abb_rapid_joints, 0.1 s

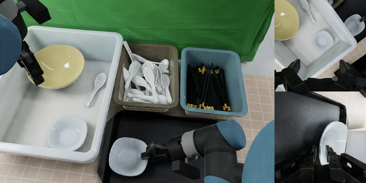R joints -180 -81 153 -159 -46 175, 279 0 38, -4 70 -72, -4 72 70, 22. L joints -203 -116 111 -85 -91 17, 334 303 351, 0 -2 -100, -64 -77 1, 85. Camera 4 -2 792, 57 8 -82, 14 -99 0
T_ROB_R: MoveAbsJ [-180.5,-80.6,153.0,-158.9,-46.0,174.7], vmax, fine, tool0;
T_ROB_R: g_MoveTo 21.6;
T_ROB_L: MoveAbsJ [-203.0,-115.7,110.9,-85.5,-91.1,16.7], vmax, fine, tool0;
T_ROB_L: g_MoveTo 84.9;

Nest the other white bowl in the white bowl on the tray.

T_ROB_R: MoveAbsJ [-181.6,-83.0,152.9,-155.2,-46.1,173.2], vmax, fine, tool0;
T_ROB_R: g_MoveTo 21.7;
